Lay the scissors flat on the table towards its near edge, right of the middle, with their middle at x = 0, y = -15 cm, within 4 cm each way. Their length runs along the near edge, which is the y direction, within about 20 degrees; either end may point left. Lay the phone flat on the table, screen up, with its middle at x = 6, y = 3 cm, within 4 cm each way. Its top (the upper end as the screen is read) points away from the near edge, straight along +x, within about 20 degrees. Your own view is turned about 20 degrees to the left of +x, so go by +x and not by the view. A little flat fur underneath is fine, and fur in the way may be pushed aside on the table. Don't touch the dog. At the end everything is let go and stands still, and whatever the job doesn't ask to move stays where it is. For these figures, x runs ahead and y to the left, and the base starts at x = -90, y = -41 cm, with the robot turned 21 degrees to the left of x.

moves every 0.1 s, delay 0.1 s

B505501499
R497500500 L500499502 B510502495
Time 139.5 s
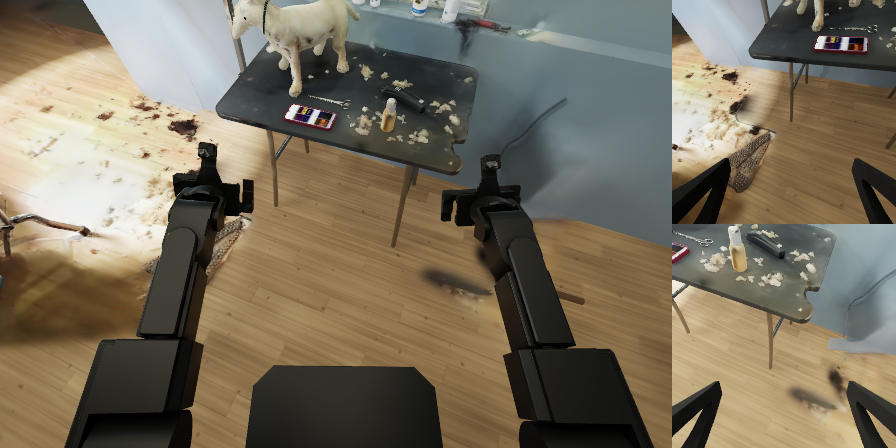C560 R573634345507557582599488500099e580607228 L440629349492553584599515500099e434607231

R497500500 L500498502 B515503493
B518504492
B520505491
B520505491
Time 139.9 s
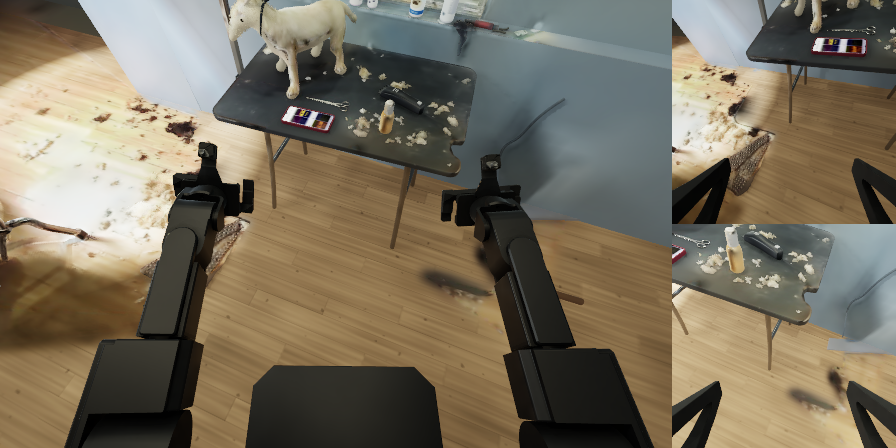C560 R573634345507557582599488500099e580607228 L440629349492553584599515499099e434607231

B520505490
B520505490
B520505490
B520505490
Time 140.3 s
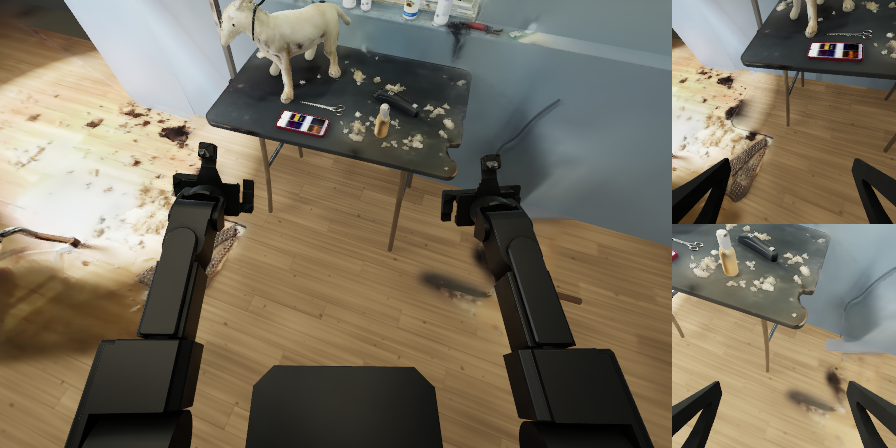C560 R573634345507557582599488500099e580607228 L440629349492553584599515499099e434607231

B520505491
B520505491
B521506491
B521506490
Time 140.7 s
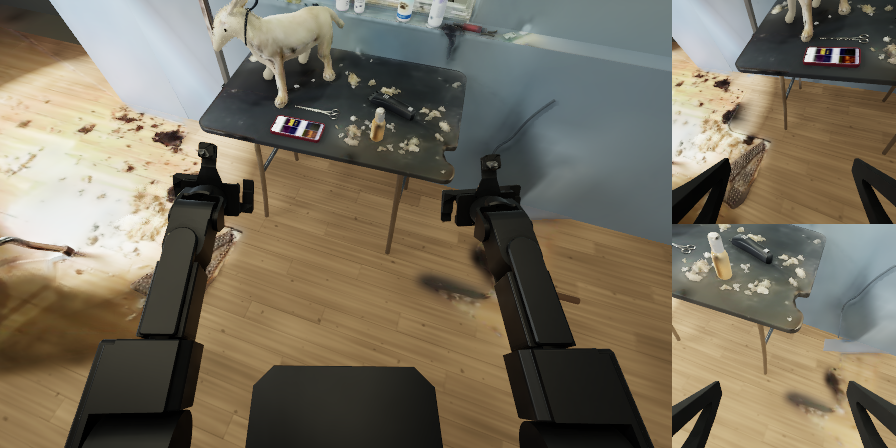C560 R573634345507557582599488500099e580607228 L440629349492553584599515499099e434607231

B521506490
B520506490
B520505490
B520505490
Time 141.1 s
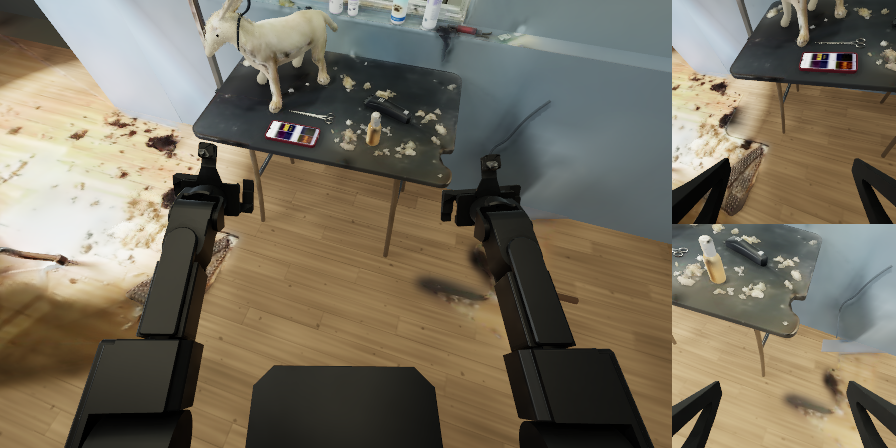C560 R573634345507557582599488500099e580607228 L440629349492553584599515500099e434607231

B520505491
B520505491
B520505490
B520505490
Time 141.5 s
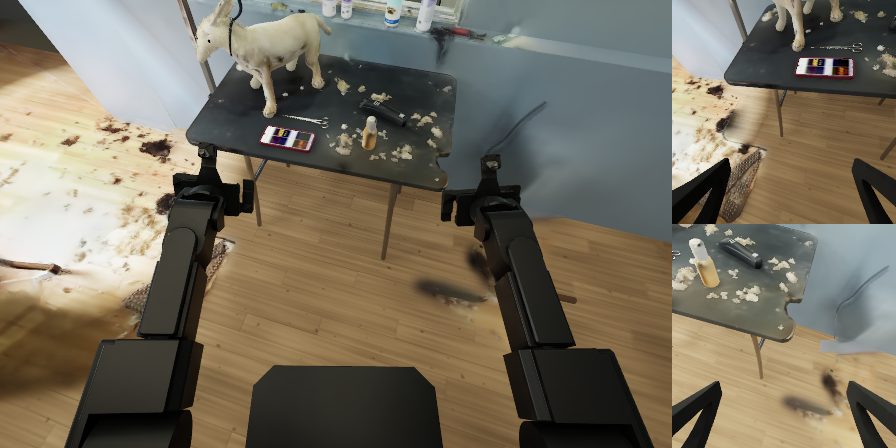C560 R573634345507557582599488500099e580607228 L440629349492553584599515500099e434607231

B520505490
B520506491
B520506491
B520506491
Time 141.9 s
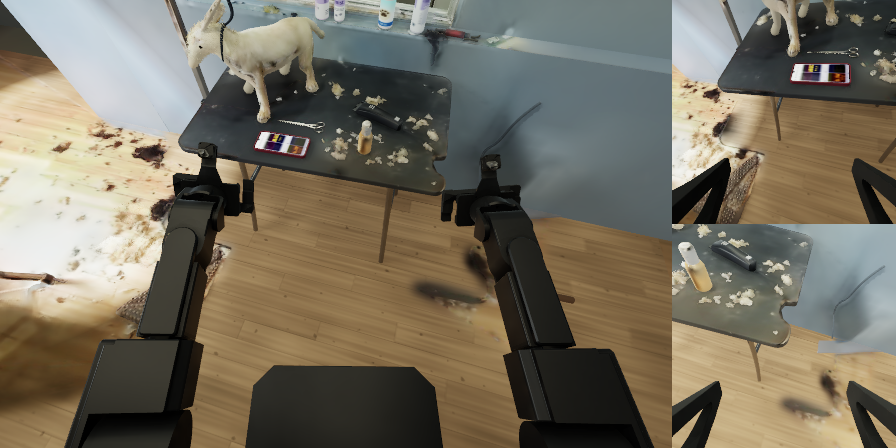C560 R573634345507557582599488500099e580607228 L440629349492553584599515500099e434607231

B520506491
B520505490
B520505490
B520505490
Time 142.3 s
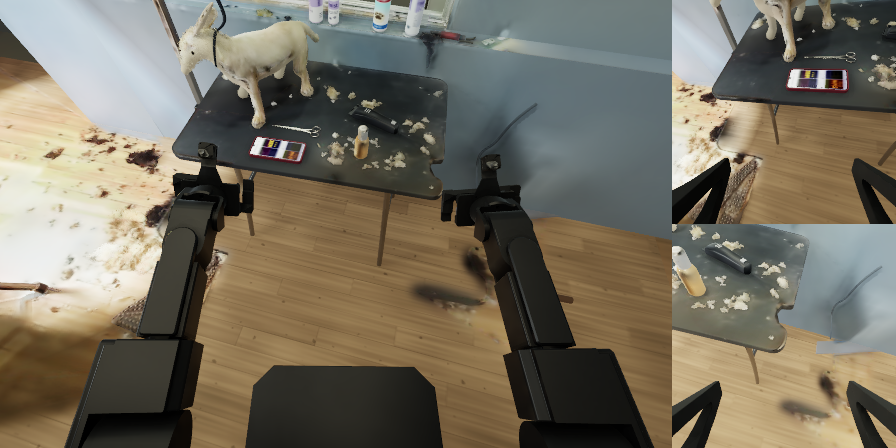C560 R573634345507557582599488500099e580607228 L440629349492553584599515500099e434607231

B520505490
B520506491
B520506491
B521506491
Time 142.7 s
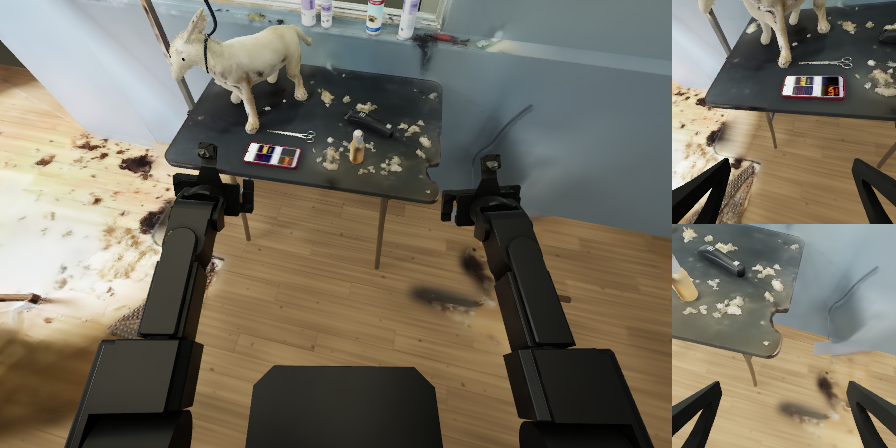C560 R573634345507557582599488500099e580607228 L440629349492553584599515500099e434607231

B521506490
B521505490
B520505490
B520505490
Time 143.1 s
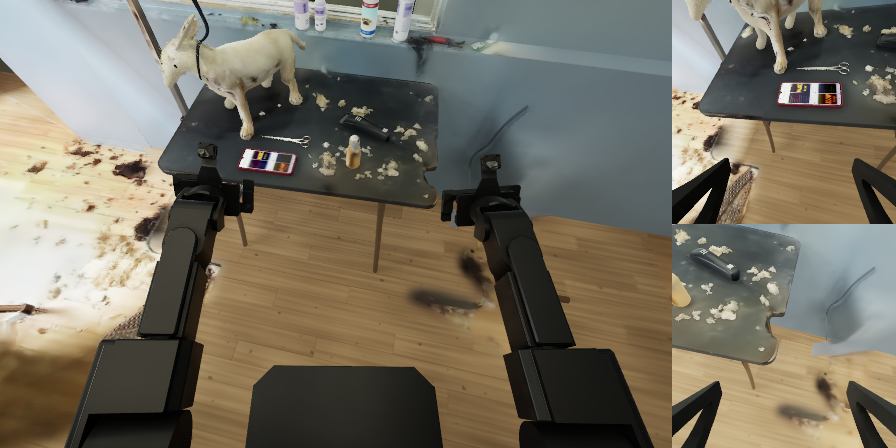C560 R573634345507557582599488500099e580607228 L440629349492553584599515500099e434607231

B520505491
B520505491
B520506490
B520506490
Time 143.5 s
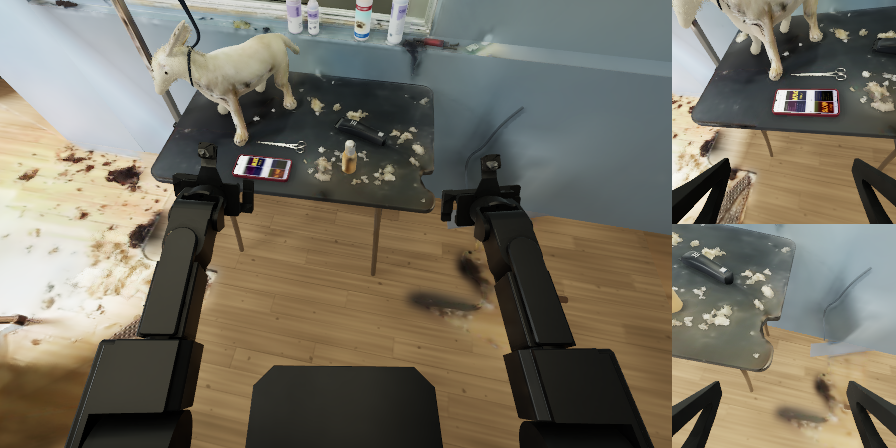C560 R573634345507557582599488500099e580607228 L440629349492553584599515500099e434607231

B520506490
B520506491
B520505491
B520505490
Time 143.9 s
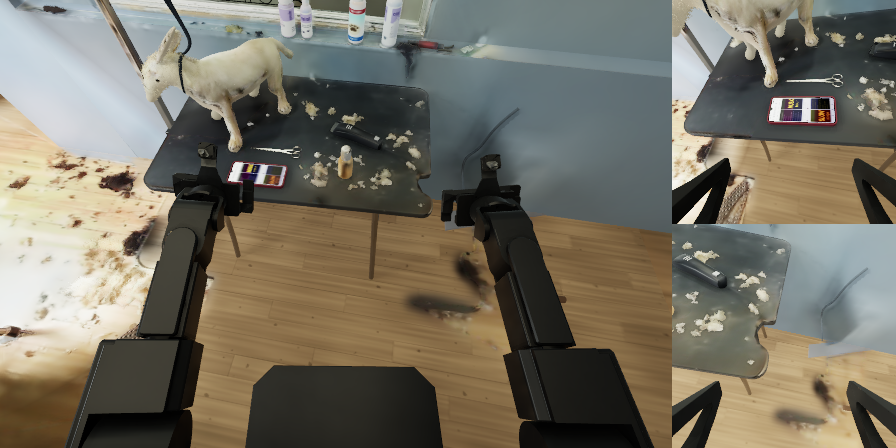C560 R573634345507557582599488500099e580607228 L440629349492553584599515500099e434607231

B520505490
B520505490
B520505491
B520505491
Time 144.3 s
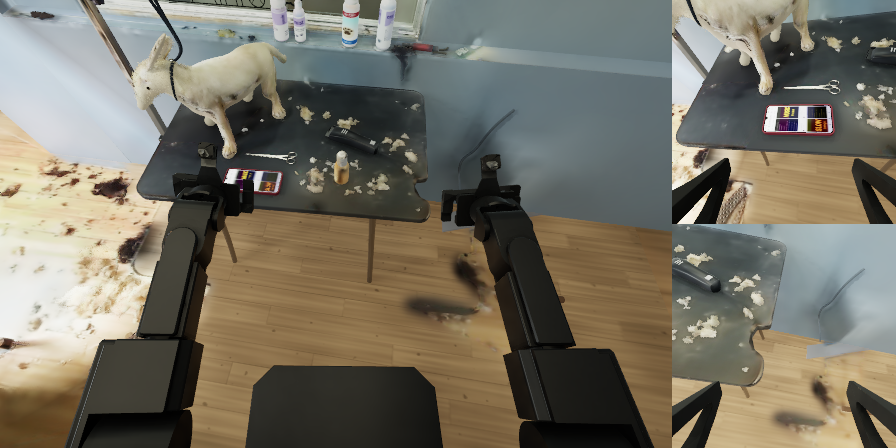C560 R573634345507557582599488500099e580607228 L440629349492553584599515500099e434607231

B520505490
B520505490
B520505490
B520505491
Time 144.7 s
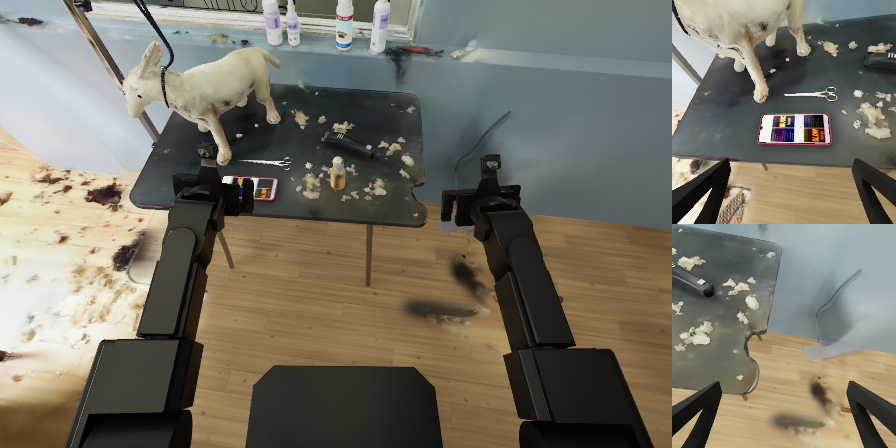C560 R573634345507557582599488500099e580607228 L440629349492553584599515500099e434607231

B520505491
B520505491
B520504490
B520504490
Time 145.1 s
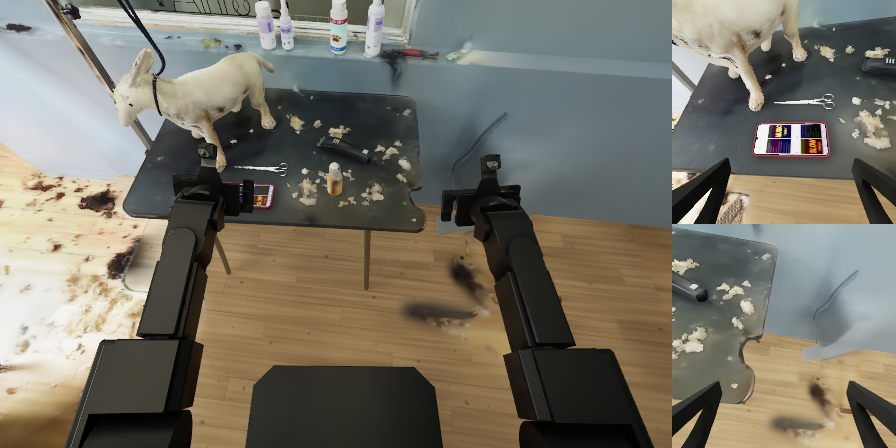C560 R573634345507557582599488500099e580607228 L440629349492553584599515500099e434607231

B520504490
B521504490
B521504490
B521503491
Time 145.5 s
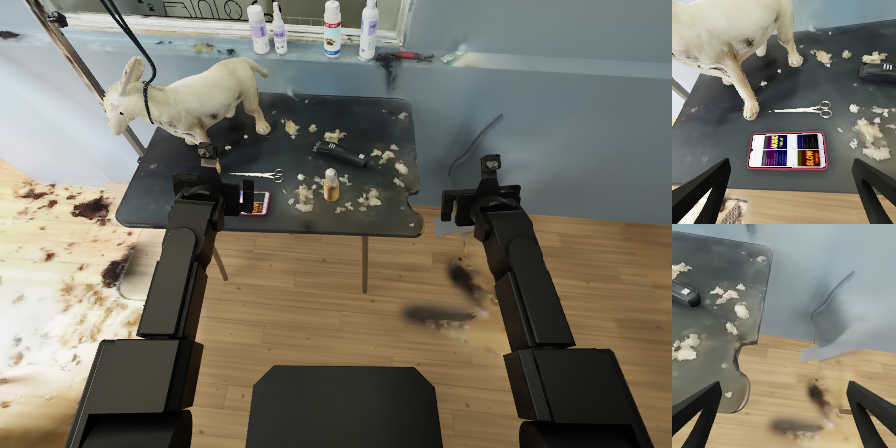C560 R573634345507557582599488500099e580607228 L440629349492553584599515500099e434607231

B521503491
B521503491
B520503490
B520503490
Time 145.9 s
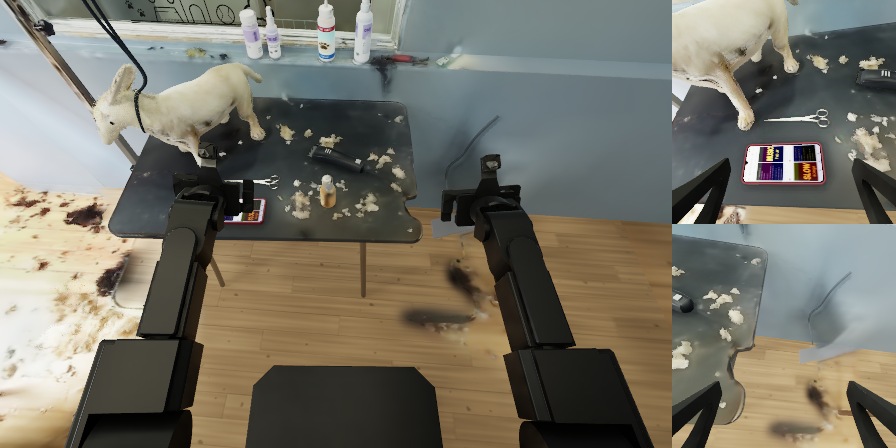C560 R573634345507557582599488500099e580607228 L440629349492553584599515500099e434607231

B520503490
B521503490
B521503490
B521503491
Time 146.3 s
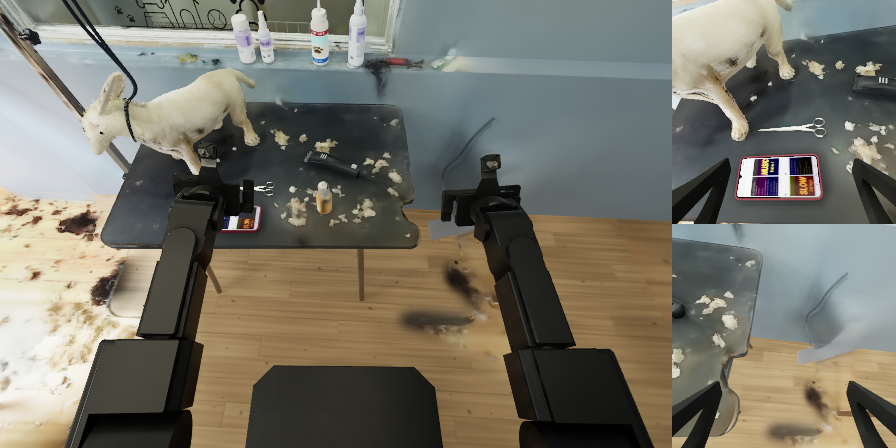C560 R573634345507557582599488500099e580607228 L440629349492553584599515500099e434607231

B521503491
B521503491
B521503490
B520503490
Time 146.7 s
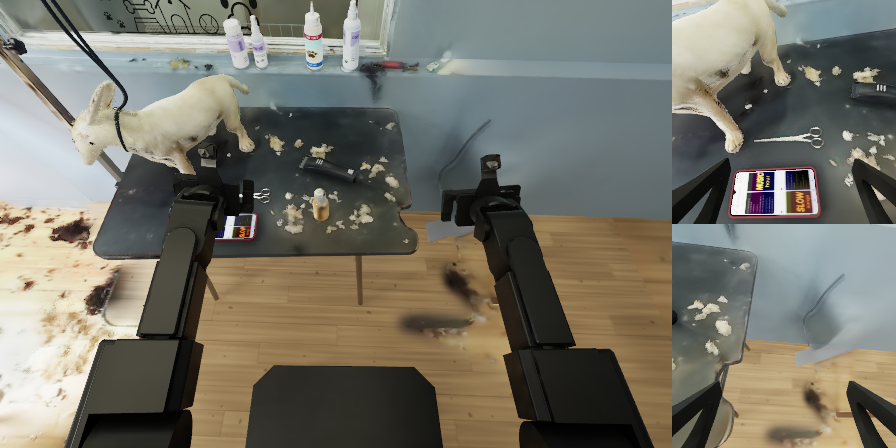C560 R573634345507557582599488500099e580607228 L440629349492553584599515500099e434607231

B520503490
B520503490
B521503490
B521503491
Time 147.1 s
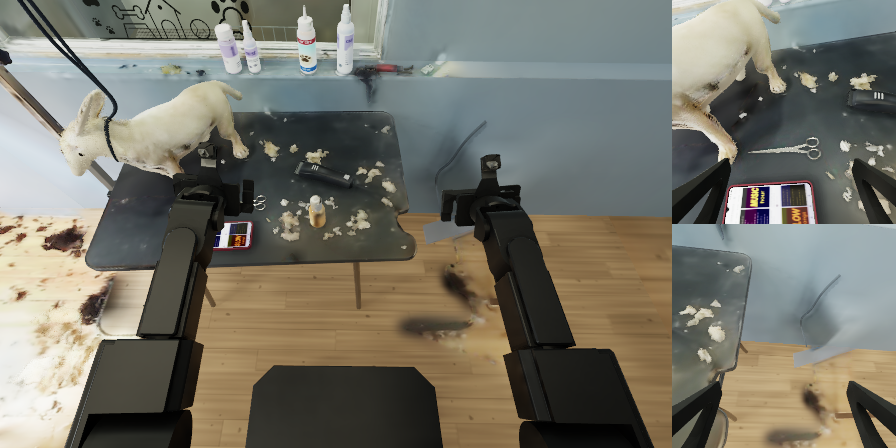C560 R573634345507557582599488500099e580607228 L440629349492553584599515500099e434607231

B521504491
B521504491
B521504491
B521503490
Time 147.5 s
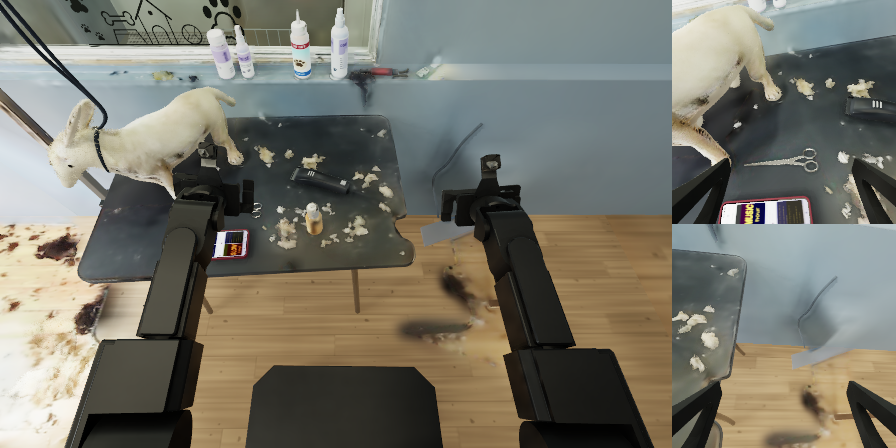C560 R573634345507557582599488500099e580607228 L440629349492553584599515500099e434607231

B521503490
B521503490
B520503490
B520503490
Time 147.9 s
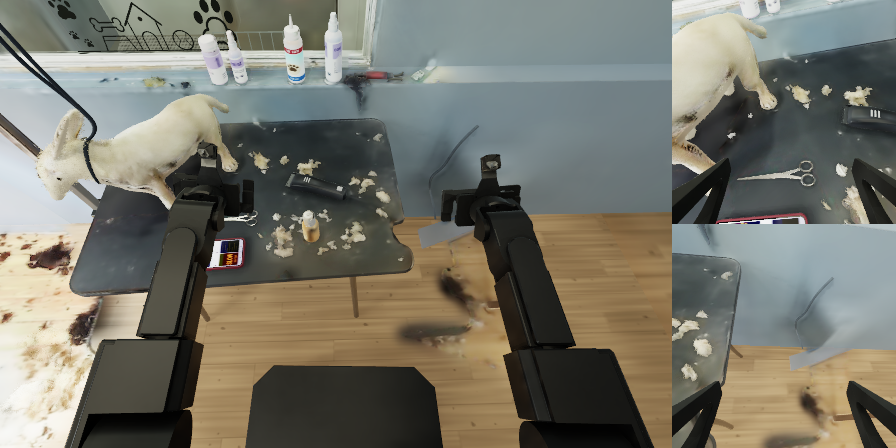C560 R573634345507557582599488500099e580607228 L440629349492553584599515500099e434607231

B520503490
B520503491
B521503491
B521503491
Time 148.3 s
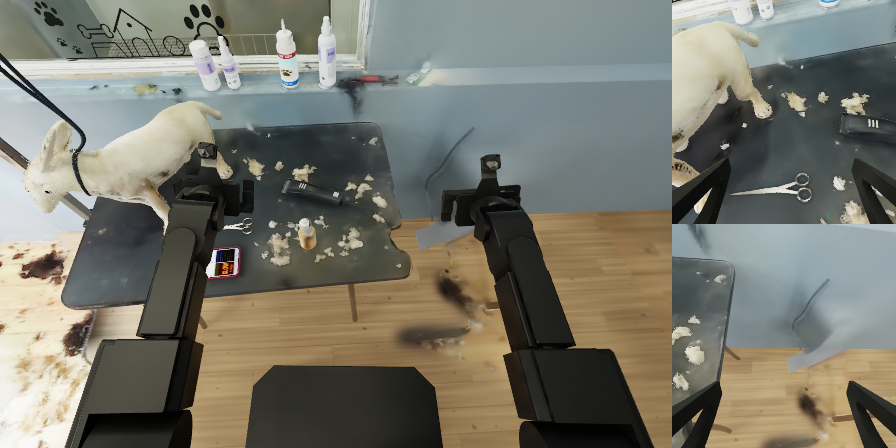C560 R573634345507557582599488500099e580607228 L440629349492553584599515500099e434607231

B521503490
B521504490
B521504490
B521504490
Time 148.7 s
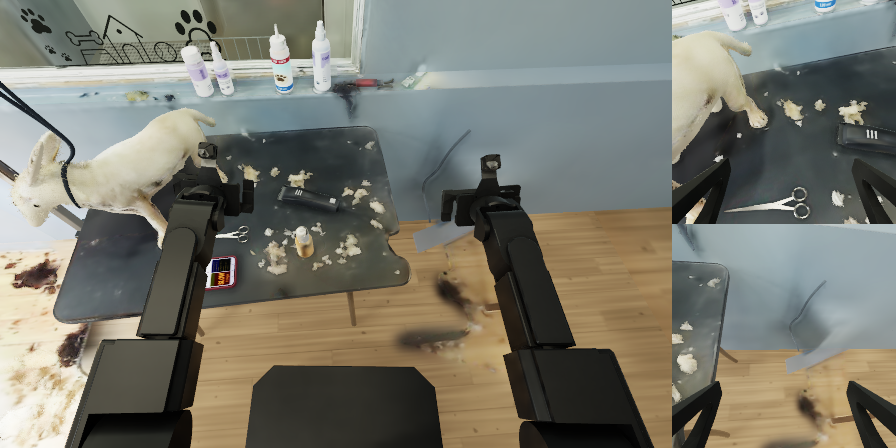C560 R573634345507557582599488500099e580607228 L440629349492553584599515500099e434607231

B521503491
B521503491
B521503490
B520503490
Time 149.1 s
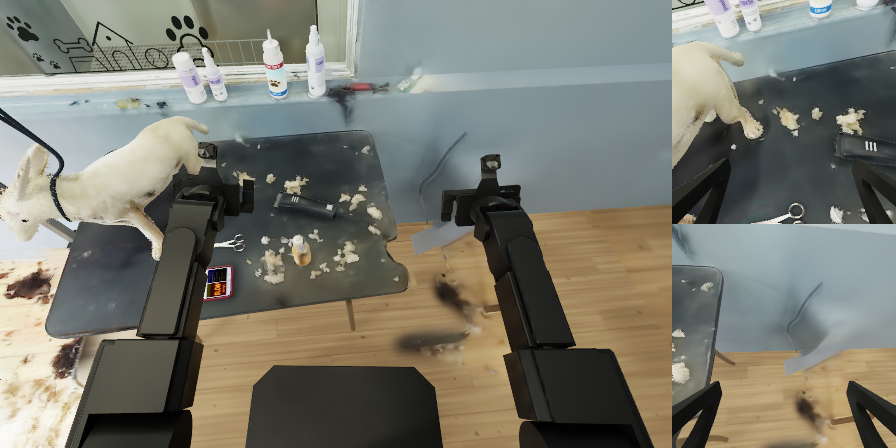C560 R573634345507557582599488500099e580607228 L440629349492553584599515500099e434607231

B520503490
B520503491
B521504491
B521504490
